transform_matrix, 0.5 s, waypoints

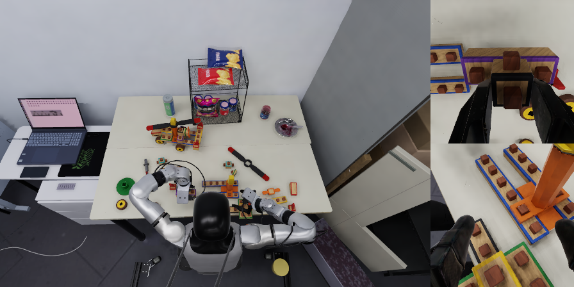R 204 -127 88, 40 72 -57, 87 -49 0, 70. L 234 128 123, -1 2 -100, 1 100 2, 31. Camera -157 8 1169, 53 -2 -85, -1 -100 2
right matrix: 0.278 0.872 0.402 0.204 0.499 -0.489 0.715 -0.127 0.820 0.002 -0.572 0.088; gripper: 0.070
left matrix: -1.000 0.013 -0.008 0.234 0.013 1.000 0.022 0.128 0.008 0.022 -1.000 0.123; gripper: 0.031

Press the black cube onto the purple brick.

right matrix: 0.279 0.872 0.402 0.204 0.499 -0.490 0.715 -0.127 0.821 0.002 -0.572 0.088
left matrix: -0.912 0.409 0.011 0.249 0.409 0.912 0.014 0.125 -0.004 0.017 -1.000 0.092; gripper: 0.000
